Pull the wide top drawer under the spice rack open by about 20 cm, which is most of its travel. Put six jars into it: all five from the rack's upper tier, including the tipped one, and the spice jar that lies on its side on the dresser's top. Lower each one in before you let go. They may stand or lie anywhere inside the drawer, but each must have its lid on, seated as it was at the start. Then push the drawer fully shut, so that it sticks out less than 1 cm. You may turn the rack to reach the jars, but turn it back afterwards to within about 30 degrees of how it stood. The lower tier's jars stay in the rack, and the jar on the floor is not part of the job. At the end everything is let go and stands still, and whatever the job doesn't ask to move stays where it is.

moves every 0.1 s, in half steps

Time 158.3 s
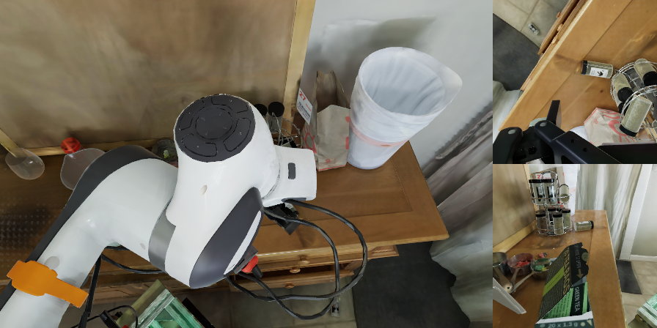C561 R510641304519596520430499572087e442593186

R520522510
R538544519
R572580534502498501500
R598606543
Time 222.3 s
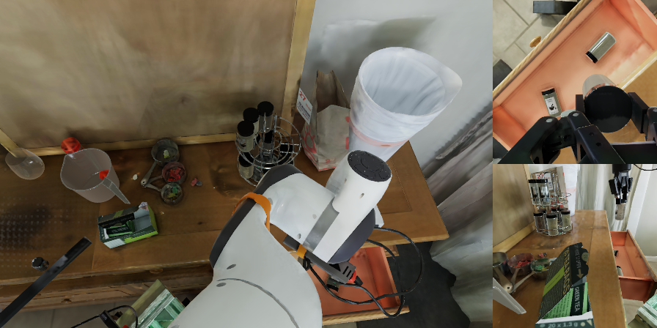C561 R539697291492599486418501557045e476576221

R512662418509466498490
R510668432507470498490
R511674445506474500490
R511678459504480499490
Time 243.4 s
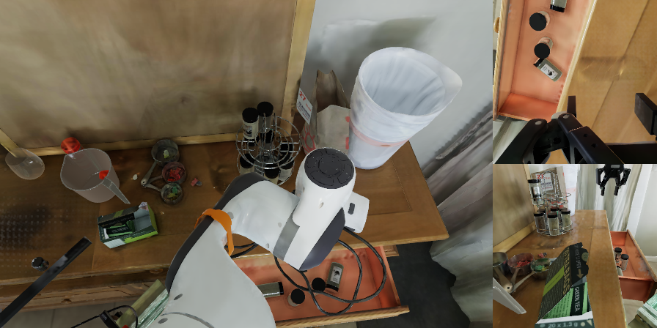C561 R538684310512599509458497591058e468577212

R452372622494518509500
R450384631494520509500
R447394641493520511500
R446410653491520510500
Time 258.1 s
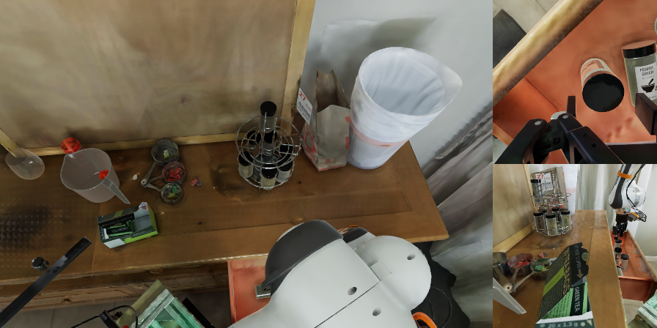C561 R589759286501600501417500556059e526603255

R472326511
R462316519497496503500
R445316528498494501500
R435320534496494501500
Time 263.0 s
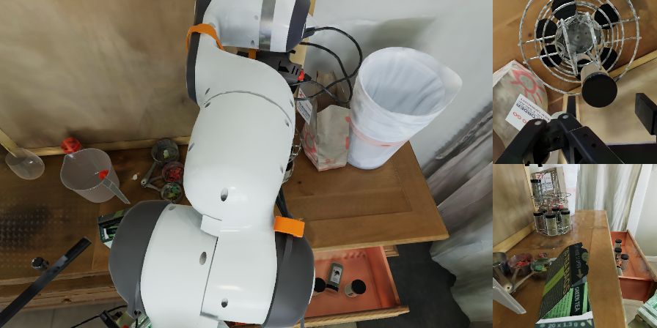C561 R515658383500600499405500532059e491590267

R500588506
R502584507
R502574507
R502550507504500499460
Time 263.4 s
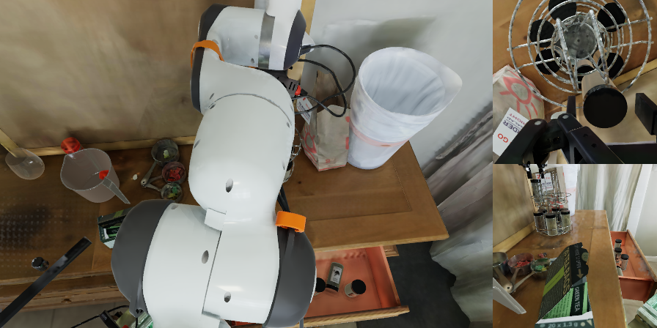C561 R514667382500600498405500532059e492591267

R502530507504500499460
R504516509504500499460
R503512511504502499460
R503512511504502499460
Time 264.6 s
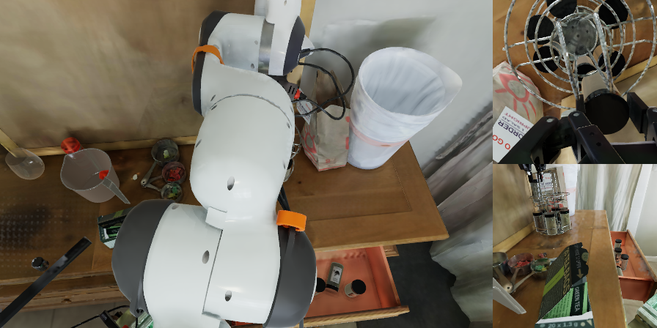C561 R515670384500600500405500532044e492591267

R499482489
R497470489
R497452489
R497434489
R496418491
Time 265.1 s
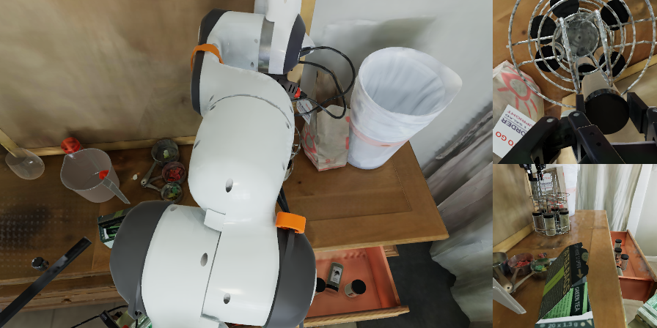C561 R515669383501600501405500532044e492590266

R496408491
R496424491
R494444492
R491464489495498503490
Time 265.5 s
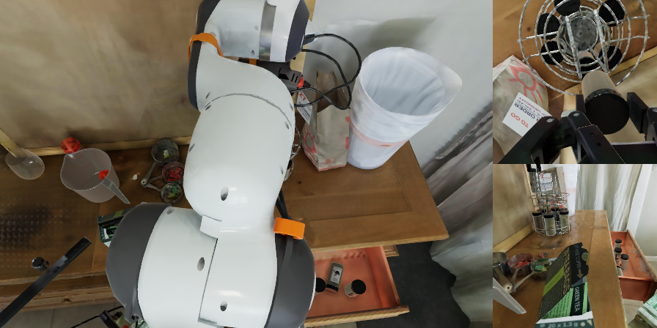C561 R516660384501600502406501533044e491589265

R489474487493498504490
R489476487493498504490
R489476487493498502490
R490478491
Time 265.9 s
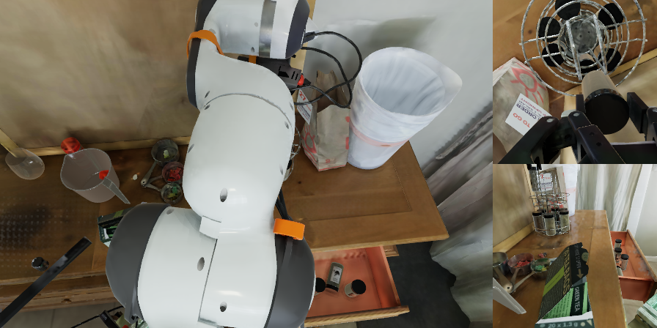C561 R515658383501600501406501533044e491589265

R491486494
R495494496
hold
R500504500
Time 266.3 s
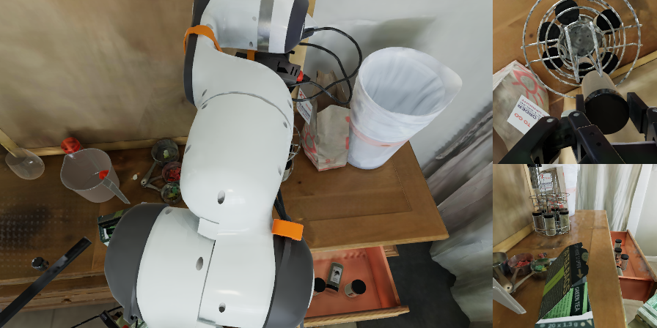C561 R514656382501600499405501533044e491590266

R499506502
R501504502
hold
hold
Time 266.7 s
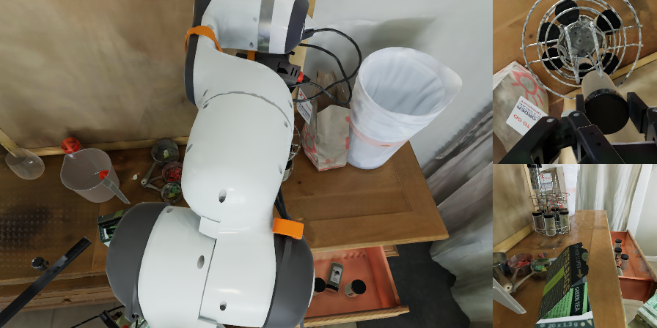C561 R514657382501600499405501532044e491590266

hold
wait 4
R500468500
R500436500
R502386494
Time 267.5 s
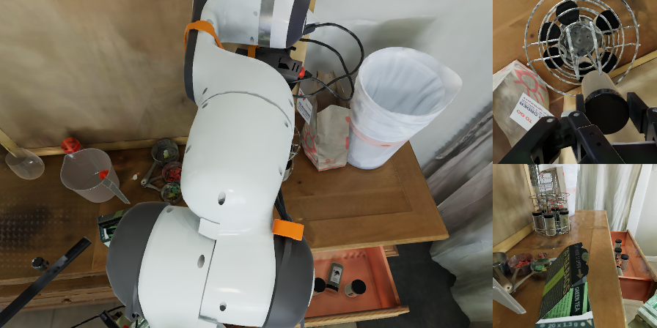C561 R515652382500600499405501532044e491590266

R505350491
R521340462502498501490
R536346435502494501490
R558398394501492502490
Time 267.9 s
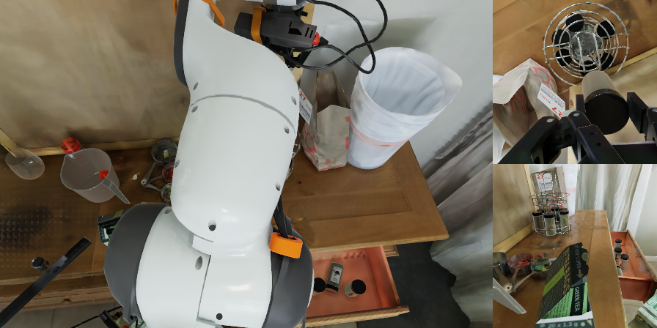C561 R517629376500600500405500530044e490589264

R573442360499490502490
R581490333500488500490
R580528314498488499490
R572560310499486498490
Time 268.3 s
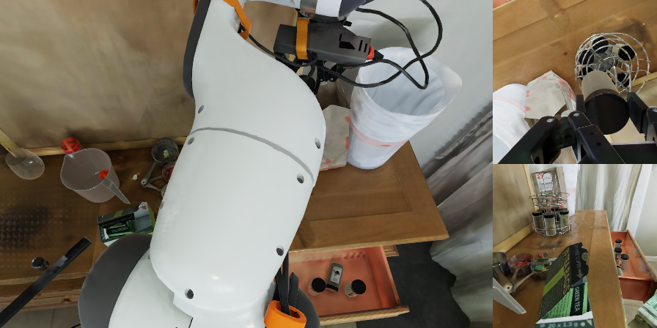C561 R531624356498600499403498523044e489582250

R566580311501486496490
R558602317504486495490
R554616324505486495490
R548632333505486495490
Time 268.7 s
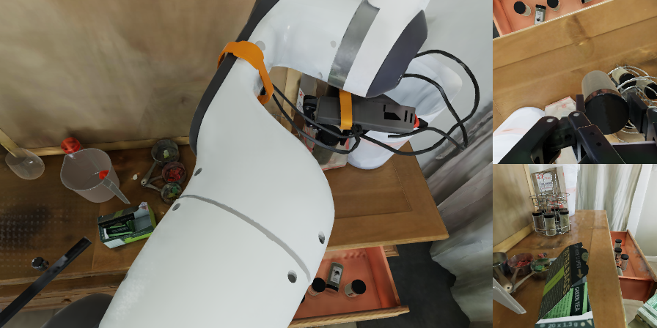C561 R541633335498600498401498516044e482577235

R545640342505486495490
R540650353505486495490
R537654363505486495490
R535660373506486493490
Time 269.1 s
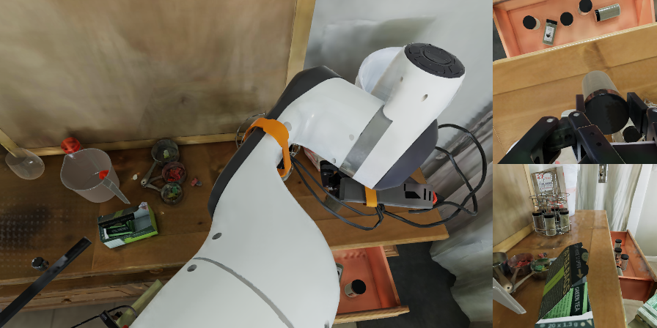C561 R551656313496600499400497508044e476576224

R533662378504486493490
R534662383505486491490
R536662383503484490490
R535660385501484490490
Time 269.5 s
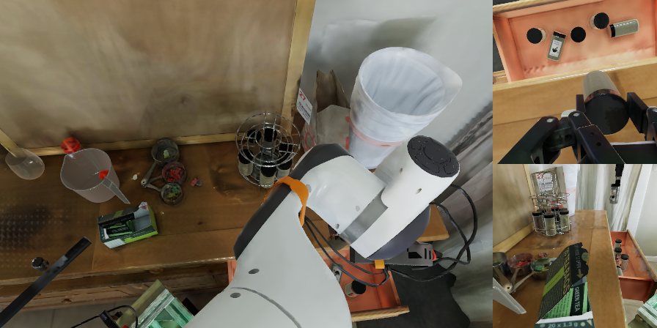C561 R558680297496600501400496502044e476576221

R537660388501484490490
R536664398500484492490
R535670408500486492490
R530676421498486493490
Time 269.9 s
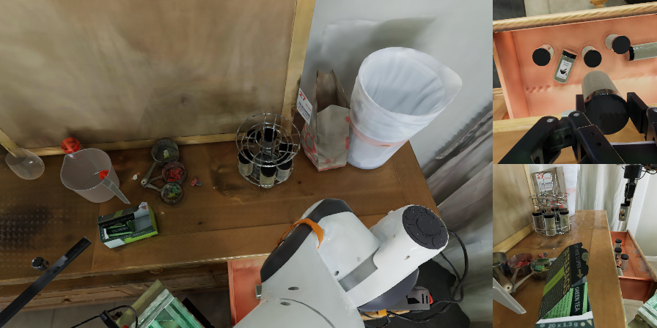C561 R563704283497600502400498495044e482576224

R527682431498488493490
R521684448497490495490
R515688459499492496490
R509682474499494498490
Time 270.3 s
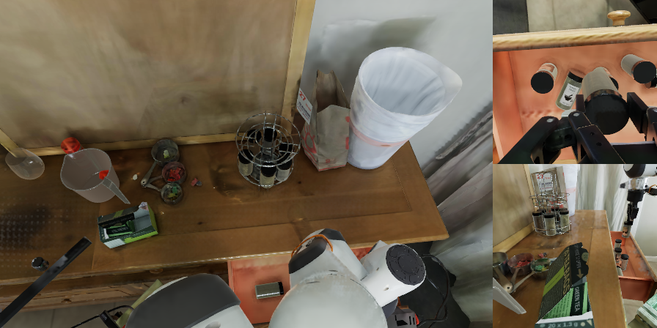C561 R567730276499600501400499491044e497580237

R505678481
R503658490
R502640501
R505610505
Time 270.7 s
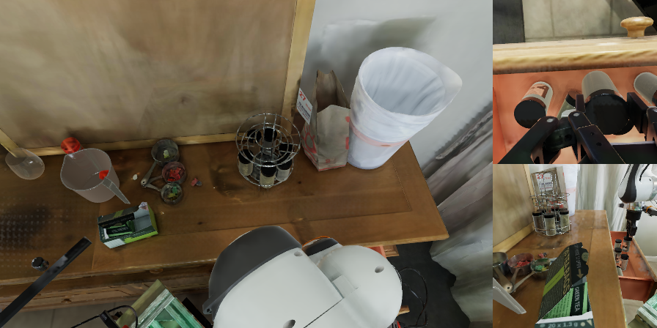C561 R567753273499600499400499490044e514591250

R504588507
R504564507
R502548509505498497490
R500534508505498497490
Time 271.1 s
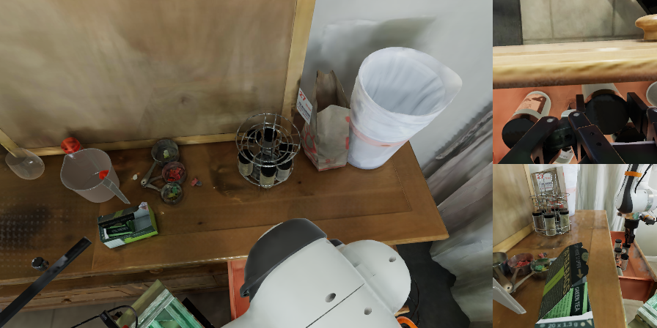C561 R567763273498600499401498490044e522599255

R498524508505500497490
R496516507505500497490
R494512507505500497490
R494506507505500497490
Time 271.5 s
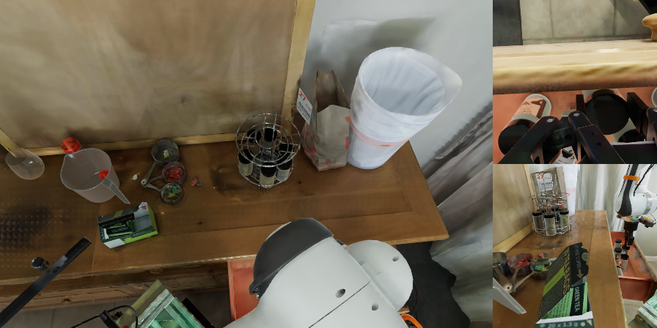C561 R568766273498600499401498490044e525601256

R494502507505500497490
R494500507505500497515
R492498506505500497515
R492498506505500497515
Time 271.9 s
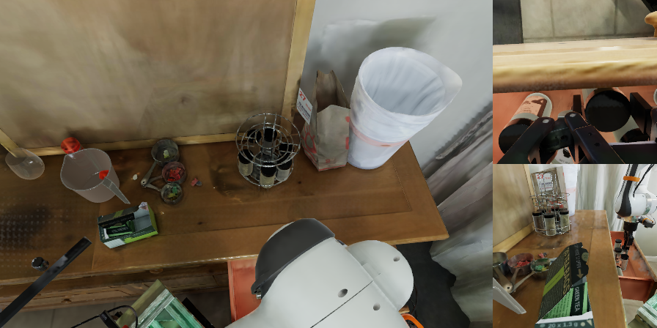C561 R568767274499600500401499490053e525602256

R491498502505498497509
R490498497
R491498495
R493498496
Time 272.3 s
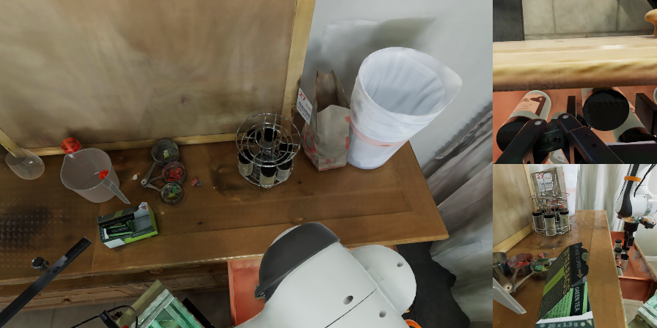C561 R568767274500600501401500489059e526602255

R496496499
R498496501
R500496500
R500496500
R500496500
R500496500
R500496500
R500496500
R500496500
hold
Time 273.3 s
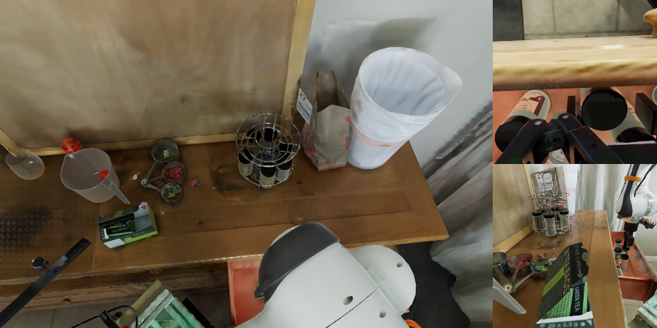C561 R567767274500600501401500489059e526601254

hold
hold
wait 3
R500470500
R500442500
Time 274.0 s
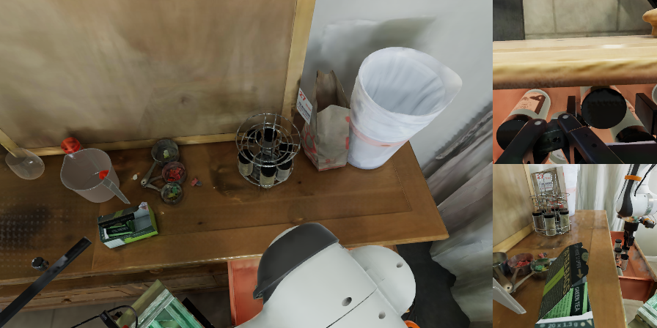C561 R567765274501600502401501489059e524600254

R495396505
R489362509498502501500
R476338529
R460330547498506501500
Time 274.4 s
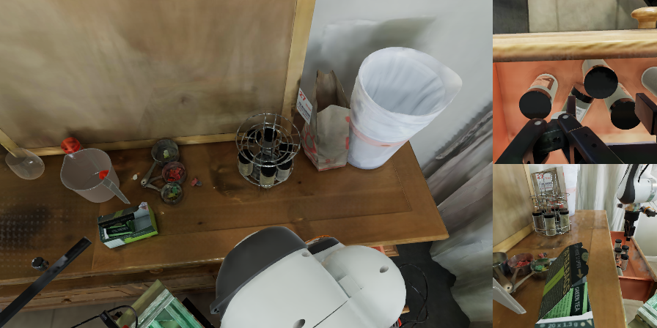C561 R568748277501600502401501488059e512589248

R444336570499510502500
R432348583499512502500
R429360593498514501500
R430368597496514501500
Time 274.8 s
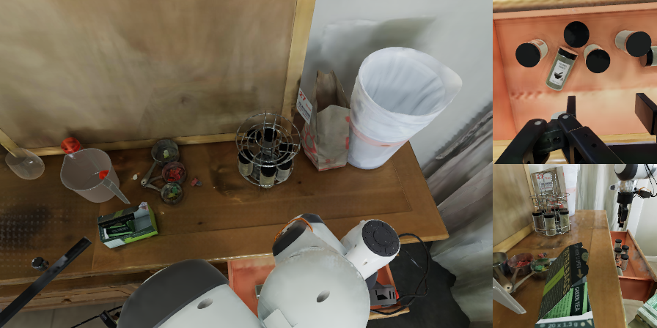C561 R559726291500600503400500492059e494579238

R433372602496514501500
R438374607496514499500
R443374611496516499500
R447374612494516498500
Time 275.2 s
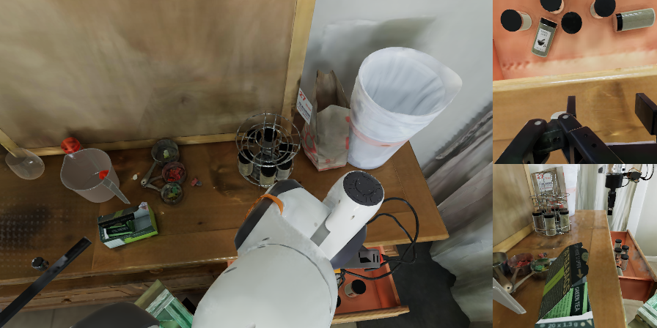C561 R547707307499600503400499497059e484577231

R448376614494516498500
R450376617494516498500
R449378619494516498500
R449380619494516500500
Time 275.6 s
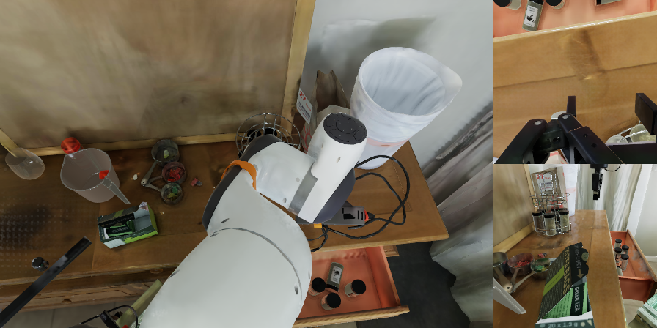C561 R538688324500600503400500502059e479576229

R448380621494516500500
R447382625494516500500
R448384629493516502500
R449390633493516502500
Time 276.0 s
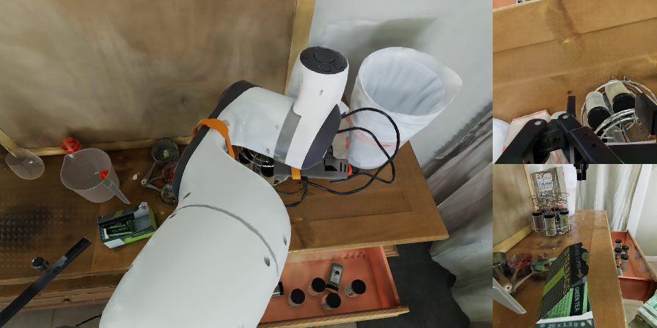C561 R528668339501600503400501507059e478576231

R450392638493516502500
R451396640493516502500
R453400641493516502500
R458406638491516502500
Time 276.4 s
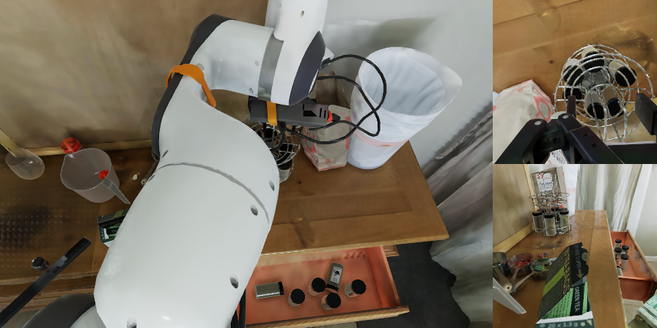C561 R517650356500600503401500511059e481578240

R476462612492514500500
R493516587492512500500
R508542556492510500500
R513540535492510500500
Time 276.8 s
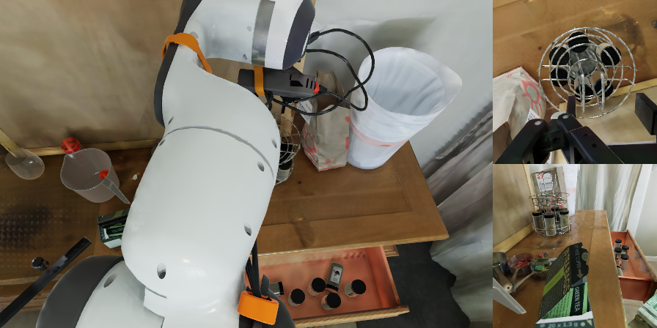C561 R513647365499600502401499514059e484580248

R515524527494508498500
R515510523497508497500
R513504520497506495500
R512506518497506495500
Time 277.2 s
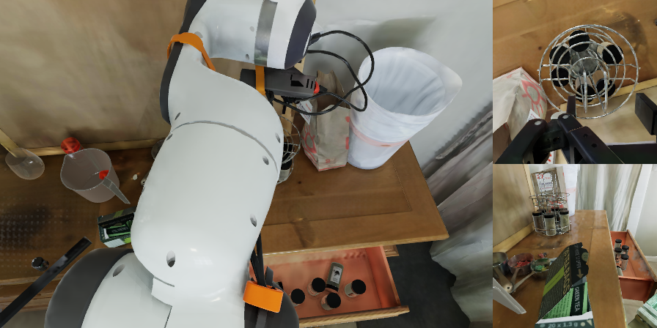C561 R514649367499600501401499515059e485581251

R508508517497506497500
R503508511
R502506507
hold
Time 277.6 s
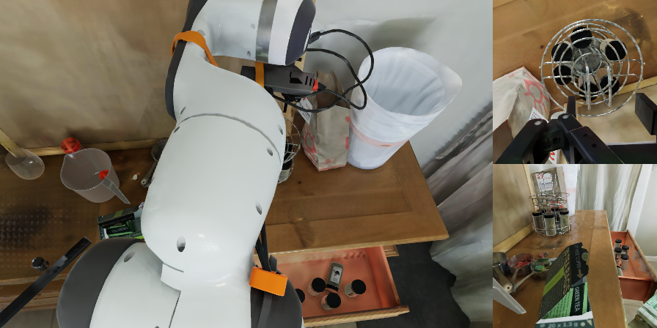C561 R515650369500600500402500518059e486582253

hold
R499496496
R499496496
R499498496
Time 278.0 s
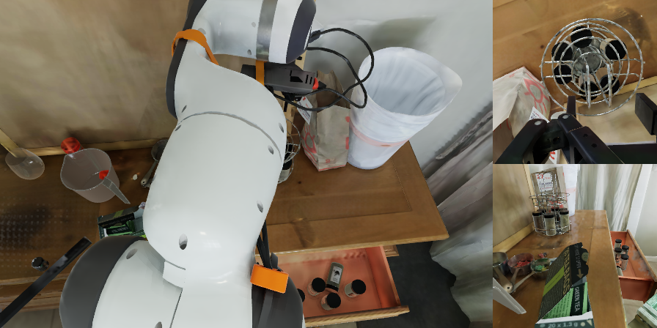C561 R515650369500600500402500518059e486583254

R499500496
R499500496
R499500496
R499500496
R499500496
R499520496500496500500
R501540496500492500500
R501554496500492500500
R502562501502490499500
R504562501504492499500
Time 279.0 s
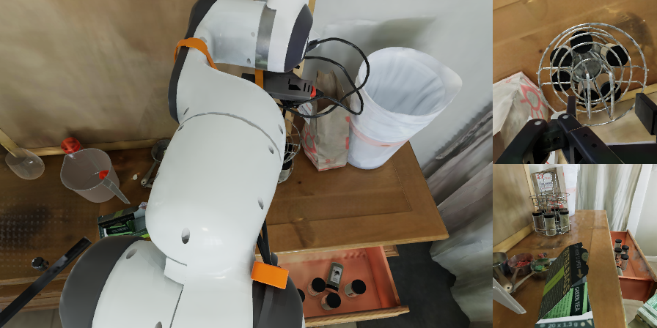C561 R514656368500600498401500516059e486583254

R503558503504492499500
R503540503504494499475
R505524504504494499475
R507512506504494499478
